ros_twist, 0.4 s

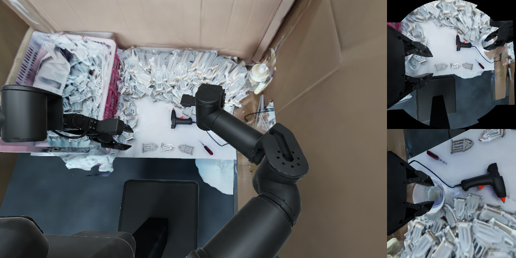R 466 -320 33, -3 -15 -99, 99 -17 0, 51. L 320 39 132, 1 -37 -93, -100 -2 -1, 57. Camera 200 -234 802, 26 1 -97, 6 -100 0

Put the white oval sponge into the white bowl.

right_twist: {linear: {x: -0.002, y: 0.004, z: 0.033}, angular: {x: 0.00, y: 0.01, z: -0.01}}
right_gripper: {position: 0.053}
left_twist: {linear: {x: 0.000, y: 0.000, z: 0.000}, angular: {x: 0.00, y: 0.00, z: 0.00}}
left_gripper: {position: 0.057}
